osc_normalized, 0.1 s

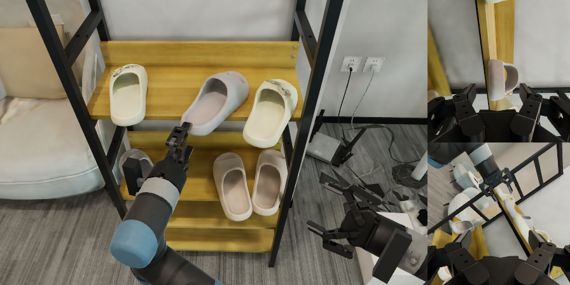R 524 -206 828, 53 85 0, 48 -30 82, 85. L 669 77 868, 97 -23 -6, 6 -3 100, 65. Camera 151 -9 1401, 69 3 -72, 4 -100 -1

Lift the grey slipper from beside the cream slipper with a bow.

[0.000, 0.000, 0.000, 0.000, 0.000, 0.000, -1.00, 0.033, -0.010, -0.003, 0.001, 0.003, -0.003, -0.53]
